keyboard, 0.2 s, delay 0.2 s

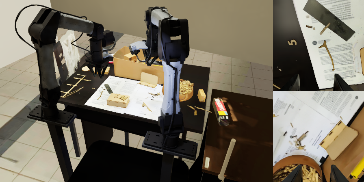R 57 518 989, -14 98 16, -24 -19 95, 31. L -195 609 1016, -2 100 -2, 86 0 -51, 38. Camera 712, 0 57 82, 100 0 0

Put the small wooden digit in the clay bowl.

R> a7 f6 s27 q4 l2 x1 L> a11 f12 w7 x6
